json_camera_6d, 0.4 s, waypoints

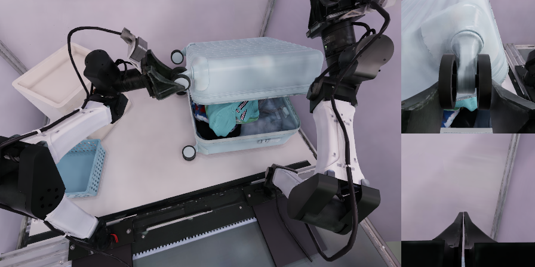R 273 -321 435, -26 -96 -8, 97 -26 -1, 0. L -63 -156 551, 98 -20 0, 16 81 -56, 44. Camera 720, 0 -53 -85
{"right": {"position": [0.273, -0.321, 0.435], "rotation": [0.007, 0.084, -0.996, 0.966, -0.258, -0.015], "gripper": 0.000}, "left": {"position": [-0.063, -0.156, 0.551], "rotation": [-0.110, -0.548, -0.829, 0.163, 0.813, -0.559], "gripper": 0.044}}

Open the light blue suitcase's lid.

{"right": {"position": [0.273, -0.321, 0.436], "rotation": [0.009, 0.079, -0.997, 0.966, -0.257, -0.012], "gripper": 0.000}, "left": {"position": [-0.071, -0.211, 0.526], "rotation": [-0.197, -0.469, -0.861, 0.237, 0.830, -0.506], "gripper": 0.005}}
